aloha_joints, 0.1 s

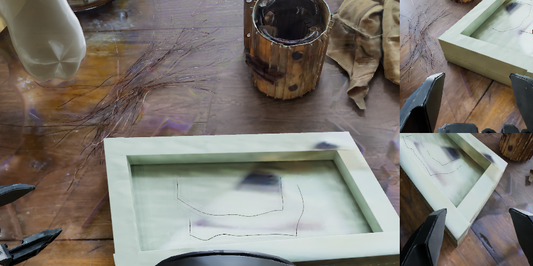R joints 15 -48 -44 -25 27 34 80, 198 -228 141, 51 68 -53, 82 -57 6, 60. L joints 17 50 50 -23 -28 32 -81, 198 240 137, 56 -66 -50, -78 -62 -7, 62. Camera -3 -1 712, 47 8 -88, 4 -100 -6
[0.298, 0.866, 0.881, -0.406, -0.484, 0.550, -1.408, 0.76, 0.258, -0.846, -0.776, -0.438, 0.468, 0.586, 1.393, 0.74]

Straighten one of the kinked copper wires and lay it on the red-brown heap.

[0.291, 0.984, 0.795, -0.344, -0.542, 0.480, -1.394, 0.75, 0.222, -0.961, -0.677, -0.374, 0.514, 0.518, 1.386, 0.68]
